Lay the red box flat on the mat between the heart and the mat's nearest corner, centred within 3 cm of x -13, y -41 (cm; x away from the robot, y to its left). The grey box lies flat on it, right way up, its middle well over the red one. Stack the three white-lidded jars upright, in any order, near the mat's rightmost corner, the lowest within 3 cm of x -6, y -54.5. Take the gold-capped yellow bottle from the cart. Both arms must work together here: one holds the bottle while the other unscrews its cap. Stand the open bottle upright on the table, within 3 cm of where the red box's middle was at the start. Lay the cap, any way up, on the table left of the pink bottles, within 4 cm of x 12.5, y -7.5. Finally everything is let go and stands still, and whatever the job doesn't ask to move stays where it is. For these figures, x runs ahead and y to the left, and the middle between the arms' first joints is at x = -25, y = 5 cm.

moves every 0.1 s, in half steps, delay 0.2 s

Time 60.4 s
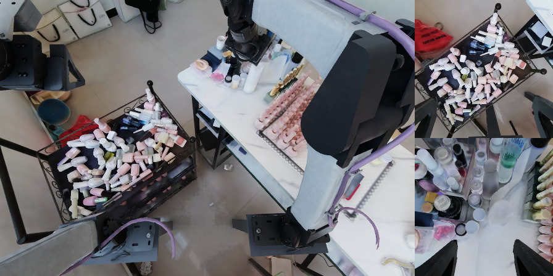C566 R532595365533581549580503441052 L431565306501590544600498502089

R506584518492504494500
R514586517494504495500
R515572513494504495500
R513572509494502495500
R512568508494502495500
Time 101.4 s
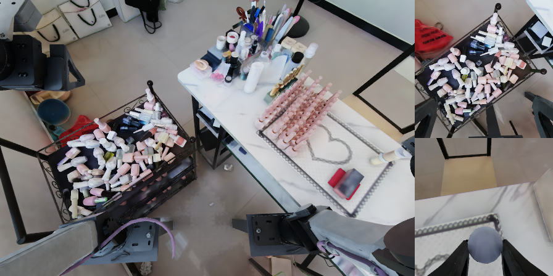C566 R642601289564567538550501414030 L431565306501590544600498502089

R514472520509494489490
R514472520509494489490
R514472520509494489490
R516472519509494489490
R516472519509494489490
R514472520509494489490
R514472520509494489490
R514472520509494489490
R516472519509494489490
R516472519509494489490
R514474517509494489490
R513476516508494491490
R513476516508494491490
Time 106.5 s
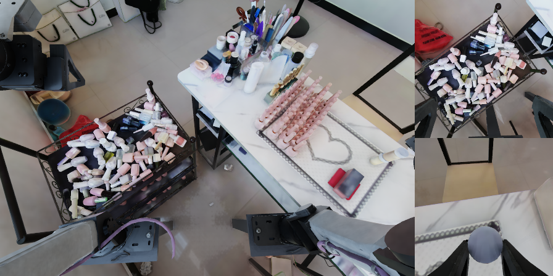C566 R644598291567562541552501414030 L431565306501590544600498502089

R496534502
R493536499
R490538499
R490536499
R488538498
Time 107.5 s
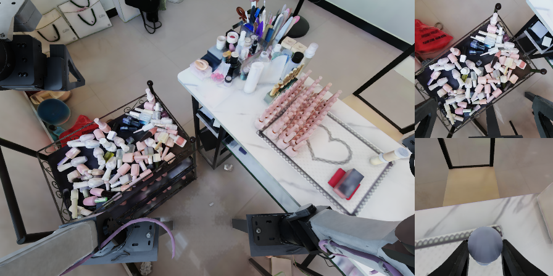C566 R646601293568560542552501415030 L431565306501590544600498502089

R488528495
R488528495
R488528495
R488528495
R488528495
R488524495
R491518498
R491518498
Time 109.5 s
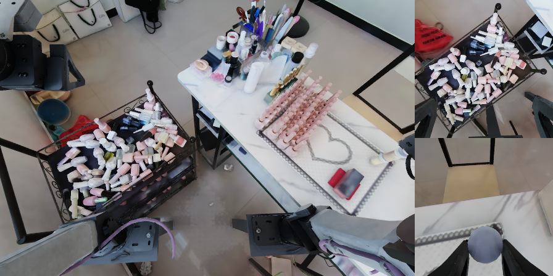C566 R645603292567561542552501415030 L431565306501590544600498502089

R495514496
R494516498
R494518498
R494518498
R497516497
R496512499
R496510499
R496510499
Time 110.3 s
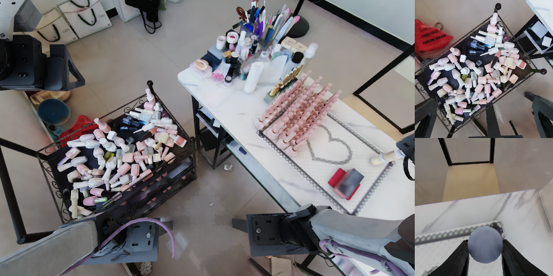C566 R645605292567562542552501415030 L431565306501590544600498502089

R495510496
R495510496
R495510496
R494510498
R494510498
R496508499
R496508499
R496508499
R497508497
R497508497
R496508499
R496508499
R496508499
R497508497
R497508497
R497508497
R496508499
R496508499
R496508499
R497508497
R497508497
R497508497499502502523
R497508497499502502523
R497508497499502502521
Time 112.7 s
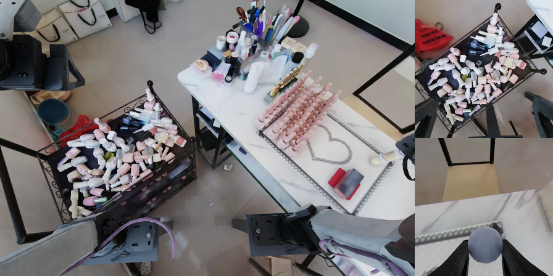C566 R645605292567561542552501415031 L431565306501590544600498502089

R497508497
R497508497
R495508496
R495482496 L510526503497504500500
R497454497 L519550506496508502500
R485428503 L528574508493510502490
R478400510 L531576510497512503490
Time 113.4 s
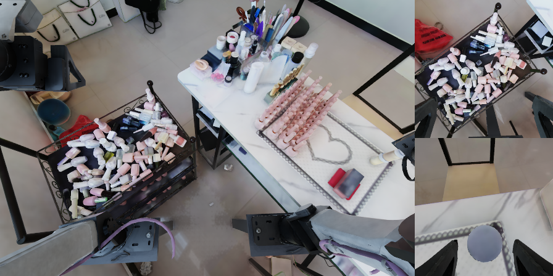C566 R644605292566563541552501415052 L432568306502591542600498500089

R468404512 L525564516502510504495
R449434514 L523562519503510505494
R432462515498506506500 L526564522503510505494
R425476514496506507500 L524564521503510505500
R425476514498508506494 L524566521502510504494
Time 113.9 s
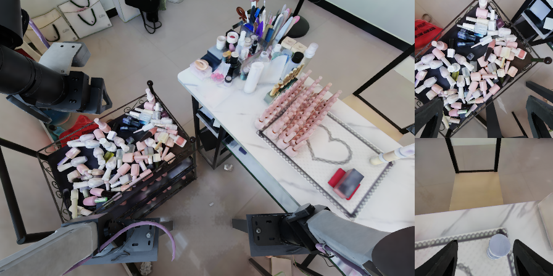C566 R638590297566560545556501417052 L438585307505593535600498491075

R426476510497512503494 L523568522502510504494
R431478510497512503500 L524568521500510503500
R433478508499514502500 L527578521497510503494
R435476505499516502500 L529580522497510503494
R441472505500516500500 L527578521497510503500
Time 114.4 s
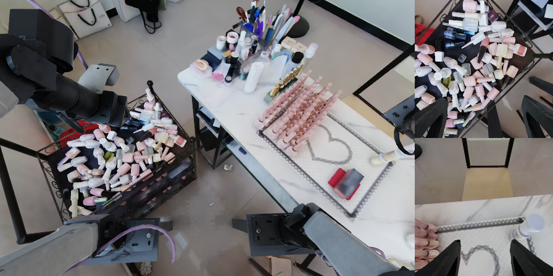C566 R621587305563562547558501419046 L444599308507594532598499482067

R449468501501516498495 L527578521499510504493
R459466499500518497495 L526580522499510504493
R464468496500516497500 L526576519499510504500
R474470494500516497500 L524580521497510503494
R482476490500516497500 L526580522497512503494
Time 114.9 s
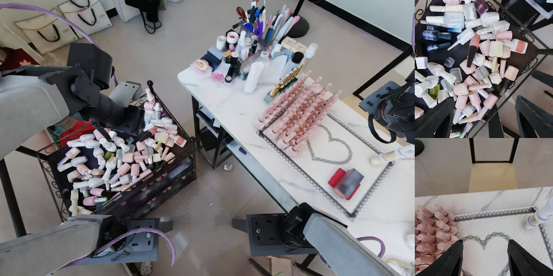C566 R608585310563563546558501419042 L450615310508596527597499474057

R486480488500514497500 L524578521497512503500
R495482488500512497500 L523582519499510502500
R503484487500510497500 L517580520500508503500
R506482487500510497500 L514574520503506503500
R506482490500508497500 L511552515
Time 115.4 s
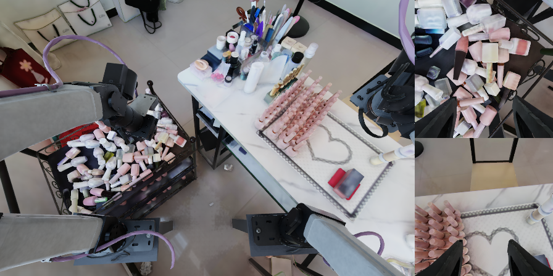C566 R605584311564563544556501417042 L454631313509597523595498469052

R506482490500508497500 L508540515
R506482490500508497500 L507536514
R506482490500508497500 L505540510
R506482490500508497500 L503542503
R505482491501508496500 L503536500
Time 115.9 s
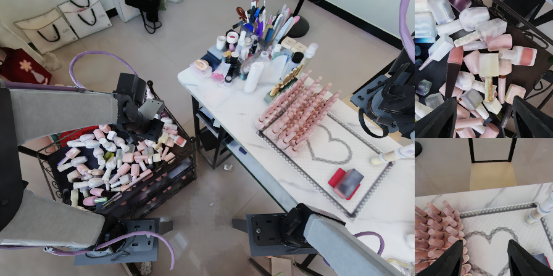C566 R605584310564563544555501417042 L456639316510596525594499467052

R505482491501508496500 L501526498
R505482491500506497500 L503524497
R505482491500506497500 L501526496
R505484491500506497500 L501530493
R505484491500506497500 L501532493
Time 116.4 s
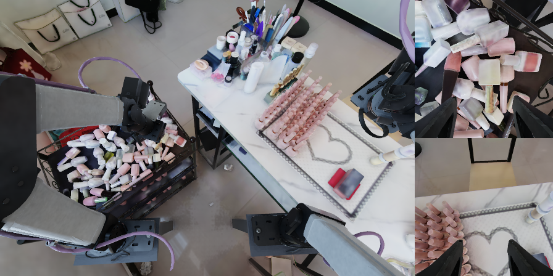C566 R605583310565563543555501416042 L457642318510596526594499466052

R505482491500506497500 L499526492
R505484491500506497500 L501520490
R505484491500506497500 L499516489
R505482491500506497500 L499514489
R505484491500506497500 L500514487495500503500
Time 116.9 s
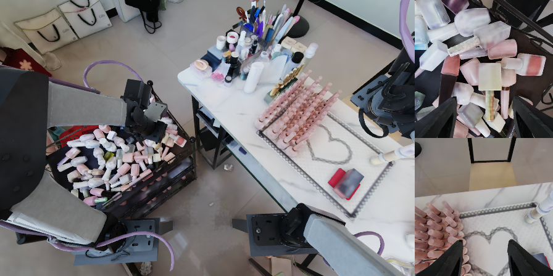C566 R605583310565563543555501416042 L457644319510596526594499466052

R505482491500506497500 L499514486493500502500
R505482491500506497500 L499514486493500502500
R505482491500506497500 L499514486493498502500
R505482491500506497500 L498514487495498503500
R505482491500506497500 L498514487495498503500
R505486494500506497500 L498514487495500503500
R504492493 L499514486493500502500
R502498494 L499514486493500502500
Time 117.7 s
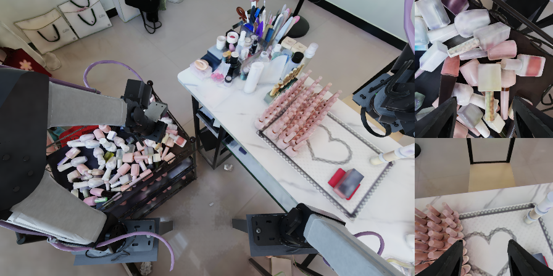C566 R605581310566562543554501416042 L457644319510596526594499466052

L499514486495500503500
L498514487495500503500
L498514487495500503500
L499514486493500502500
L499514486493500502500
L498514487495500503500
L498514487495500503500
L498514487495500503500
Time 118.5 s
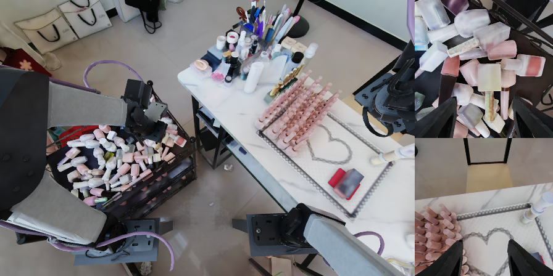C566 R605581309567562541553500415042 L457645319510596526594499466052

L498514487495500503500
L498514487495500503500
L498514487493500502500
L499514486493500502500
L499514486495500503500
L499520489495500503500
L502526488495500503500
L503528490495500503500
L505528491496500502494
L504528493496500502494
L504526493
L504528493
L504528493
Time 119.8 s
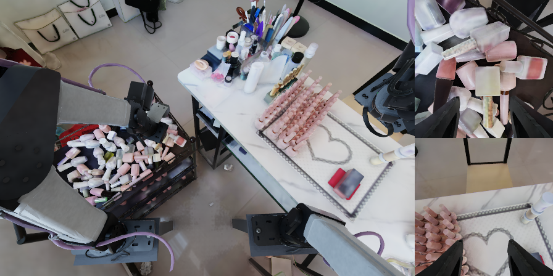C566 R605581309567562541553500415042 L458648319510596526594499466046

L502526494
L502526494
L503526497
L502526494
L501526496
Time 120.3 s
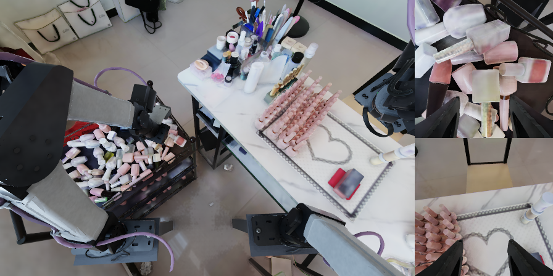C566 R605581309567562541553500415042 L459651319510596525594499465046

L501526498
L503526497
L501526498
L503526500
L502522501
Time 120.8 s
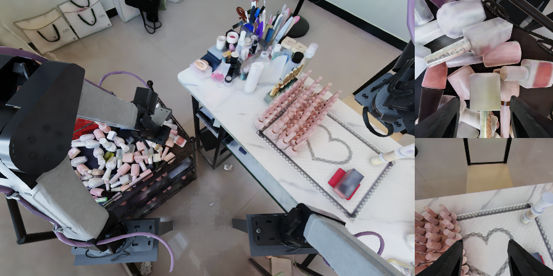C566 R605581309567562541553500415042 L459654319510596525594499465046

L502518501
L502512501
L502508501
L500508500
L501508498
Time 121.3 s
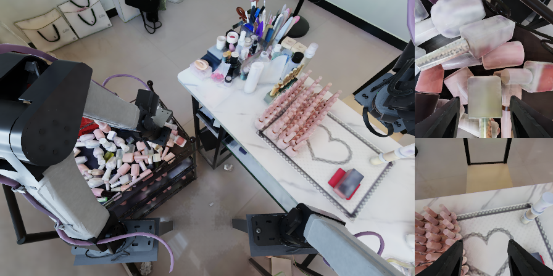C566 R605581309567562541553500415042 L459656320510596525594499466046

L501508498
L500508497
L500508497
L500508497
L500508497
L500508497
L500508497
L501506498
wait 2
L500498503
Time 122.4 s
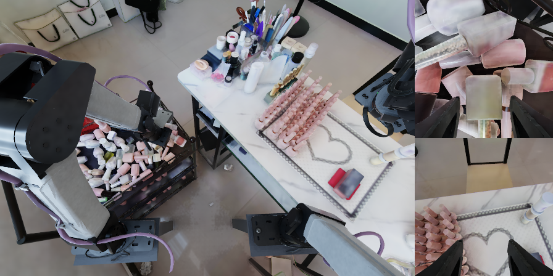C566 R605581309567562541553500415042 L459657319509597523594499466046

L500498503
L500498503
L502498504
L500498503
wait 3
L500500503500500500460
L500500503500500500460
L502500501500500500470
L500500500500500500470
L500500500500500500470
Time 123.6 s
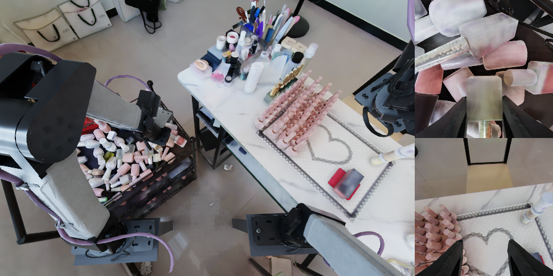C566 R605581309567562541553500415042 L459657319509597524594500466030

L500472500
L500444500
L502414501498498499490
L506390508501496496490
L506400508500494494490
L507414498491484489490
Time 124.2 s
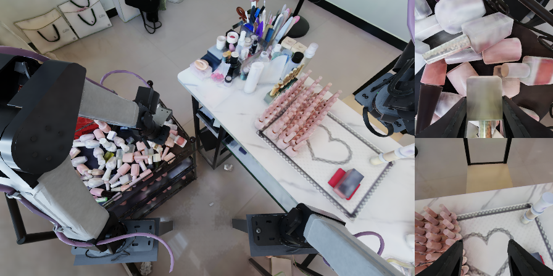C566 R605581309567562541553500415042 L459649320509597524594500467030

L509428487479474482490
L515426486474464475490
L519418490475460471490
R474502509501502511500 L522416495476456469490
R450502518502504520500 L525418498475456468490
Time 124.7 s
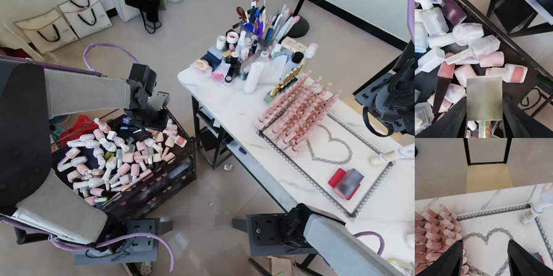C566 R605581309567562541553500415042 L462635323514597518598490480030

R428504525501508533500 L531430498476458469490
R421514522497512540500 L534442500476460469490
R428524510493514539500 L531458495477466475490
R424530506492514543500 L531470495475466474490
R417532505491514545500 L533480499474466475490
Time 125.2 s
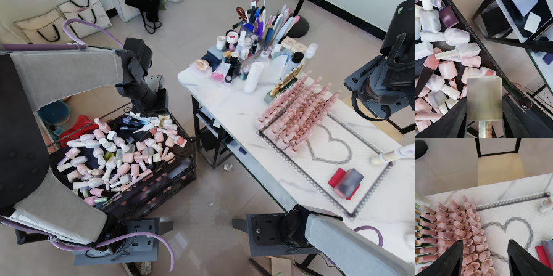C566 R593578316557569544552512415042 L467623328525596515596474505030

R420530508491514545500 L531484498475470476490
R416528509491514545500 L536484504478470476490
R414530508489514546500 L538482508480468475490
R418528506489512543500 L536482510481470476490
R415528507491512545500 L544484514480470475490
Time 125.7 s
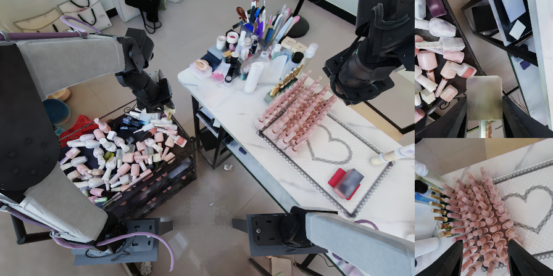C566 R578578321541581541543523413042 L472620331534594510590465527030

R413526507489514546500 L551484514478470473490
R418524506491512542500 L549484513480472475490
R416524509491512542500 L551484514480472475490
R413524510489512543500 L551484517478470473490
R420522511489512541500 L548484518481472476490
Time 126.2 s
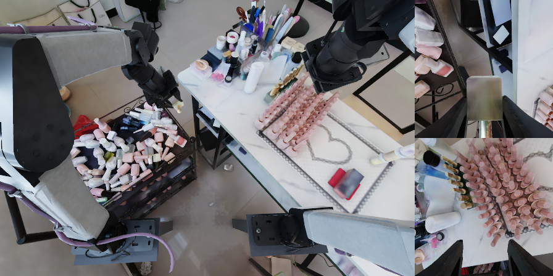C566 R562579326523589540531533411042 L479619336543590509578458546030

R416522512491510542500 L550484519480472475490
R413522512489512543500 L553484521480470475490
R418520509489510541500 L550482524482472474490
R415518517489510541500 L553482524482470474490
R412518517491510542500 L553482524482470474490
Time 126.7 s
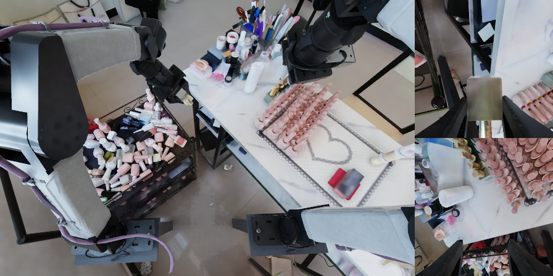C566 R547579331503592540518539410042 L486618341551585509563455563030

R416518518492508540500 L550482524484472476490
R414520524492510543500 L553482530484470473490
R412522530495510546500 L555480531482468472490
R423520529495508540500 L549480529485472474490
R423534532494506537500 L551478530484472473490
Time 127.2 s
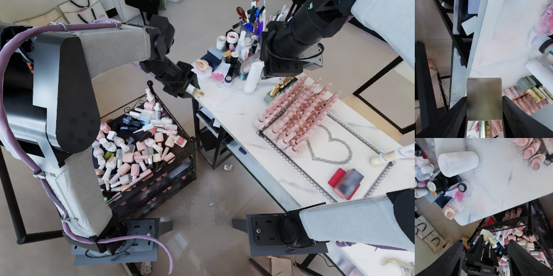C566 R532580335485591539504540408042 L494617346558580512545456578030

R425548533493506533500 L552478531485472471490
R433554529492506528500 L548478530485474474490
R445568524492502519500 L543480526488478477490
R459568520492502512500 L539480523490482478490
R467566520492500506500 L533480520493484481490
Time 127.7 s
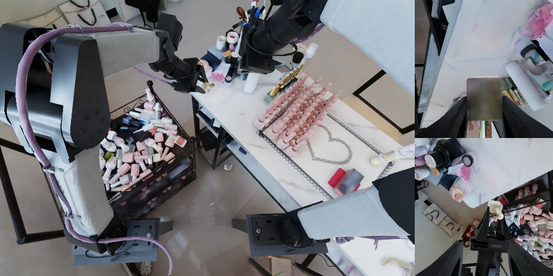C566 R520583341471586541493541409042 L502616351564575516526459588030

R471562515492500503500 L530482518493488484490
R478558510492500503500 L527484515495490485490
R485556505490500502500 L524484512496494486490
R490554502490498502500 L519486508496496486490
R492554501489498501500 L519486508498496487490
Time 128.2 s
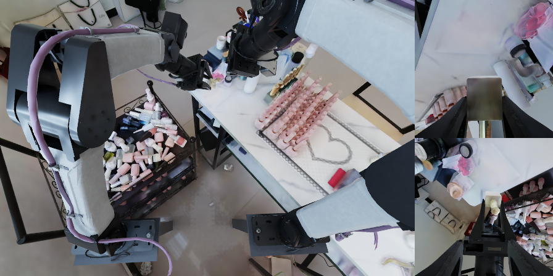C566 R516589345469585542491542410042 L505615353567572520515461591030

R493552496489498501500 L518486507499498489490
R498542493491500498500 L516486506501500490490
R503534490493500496500 L514488502499502492490
R502532488493500496500 L510490501499502492490
R502530488491500498500 L510490501499504492490
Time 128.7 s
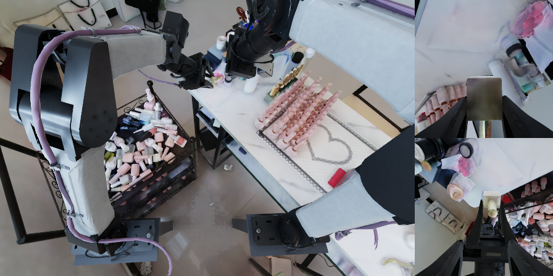C566 R515591346469585543491542410042 L506615355568570521511462592030

R502530488491500498500 L510490501501504493490
R502530488491500498500 L510490501501504493490
R502530488491500498500 L510488501501504493490
R503530490491500498500 L510488501501504493490
R503526490491498498500 L510488501501504493490
R502518494 L510488501501504493490
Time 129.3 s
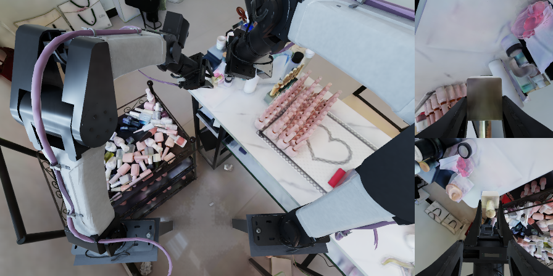C566 R515593345469586542491541409042 L506615355568570521510463592030

R501516496 L510488501501504493490
R501516496 L508490499501504493490
R501516496 L506494500
R501516496 L503498500
R501516496
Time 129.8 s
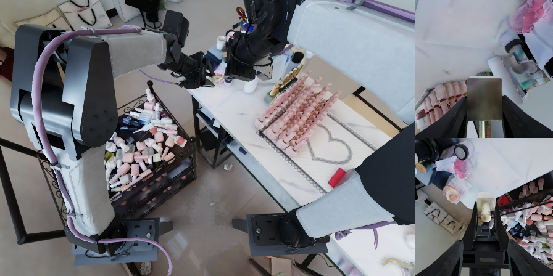C566 R515593345469586541491541409042 L507614355570568520511462592030

R501514496
R501512496
R501506496
R501504496
R501504496
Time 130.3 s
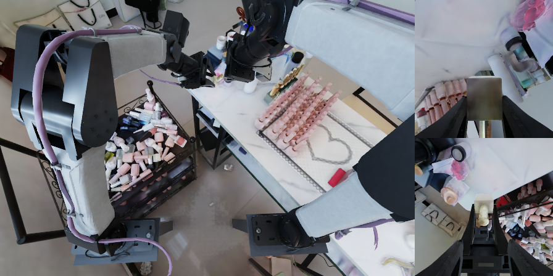C566 R515594345470587540491539408042 L508614355571568520511462592030

R501504496
R501504496
R501504496
R501504496
R503504497
R503502497
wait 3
R499504504
R496510507
R496510507
R495514512
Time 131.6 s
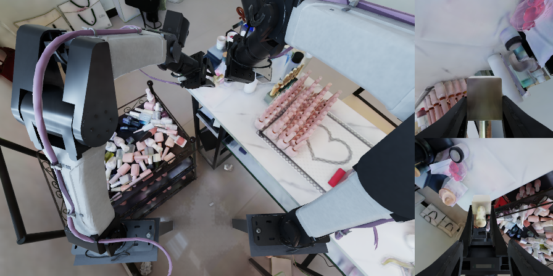C566 R515595345470587539491538408042 L508614355571568520511462592030

R494512516503500500500
R494510516
R493510518
R493510518
R491508516
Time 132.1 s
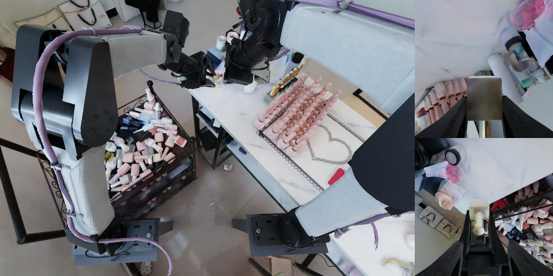C566 R515598345471588538491537407042 L508614355571568520511462592030

R491510516
R490512518
R489510517504502501500
R489512517
R488512514
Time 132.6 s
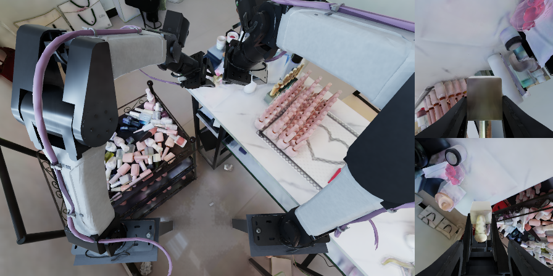C566 R514601347471588538491537407042 L508614355571568520511462592030

R490510515
R490512515
R489512517
R488510514
R488512514504502501495
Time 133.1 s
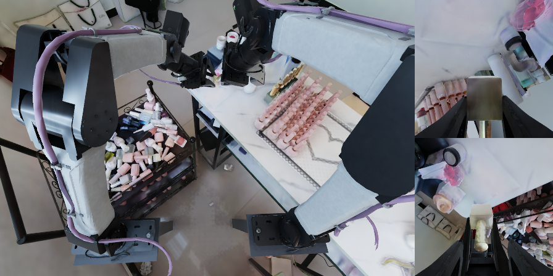C566 R513603348470588538492537408042 L508614355571568520511462592030

R488512514504502501495
R490512515
R491508513
R492502512
R494500510
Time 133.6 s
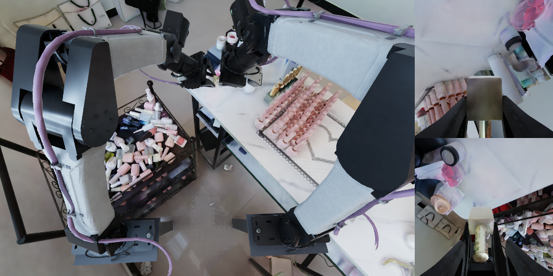C566 R512606349470588538492537408037 L508614355571568520511462592030

R495498509
R495500509
R494500508
R494500508
R494500508
R496500507
R495500506
R495500506
R495500506
R495498509
R495498509
R496498507
R496498507
R496500507
R496500507
R496498507
R498500506
R498500506
R498498506
R498500506
R498500506
R498500506
R498500506503504500463
R498500506503502500463
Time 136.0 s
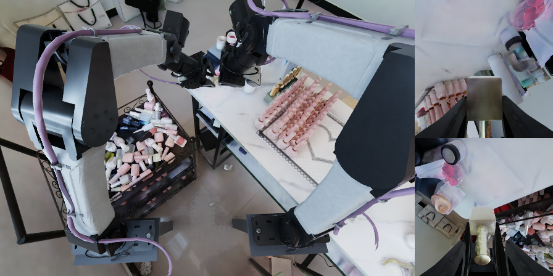C566 R512606350470587539492538408037 L508614355571568520511462592030

R499500504503502500485
R497500503500502500488
R497500503500502500488
R497500503500502500488
R497500503516464482490
R497498503528424464490
R497500503540390447490
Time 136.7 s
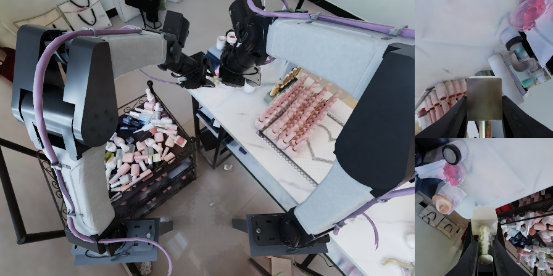C566 R512606350470587539493539408013 L508614354571568520511462592030

R499500502546370440490
R499498502547360435490
R497498500549356434490
R497498500550356432490
R498498499550354432490
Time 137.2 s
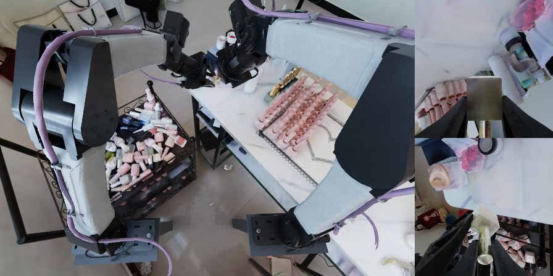C566 R512606351469587539564550441013 L508614355571568520511462592030

R498498499550354432490
R500498500548354431490 L500496500
R500498500548354431490 L501494498
R501498498548354431490 L503494500
R501498498548356431490 L503492500
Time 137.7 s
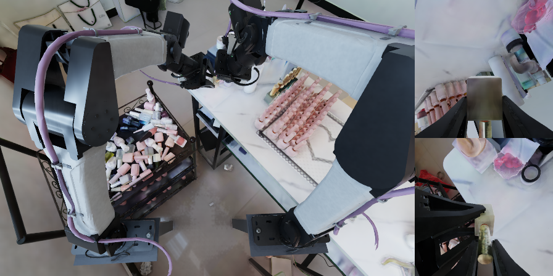C566 R512606351469587538594523526013 L507615355570568520511462592030

R501498498548356431490 L503494500
R503498500548356431490 L503492500
R503498500548356431490 L502492501
R503498500548356431490 L500492500
R504498501548356431490 L502492501
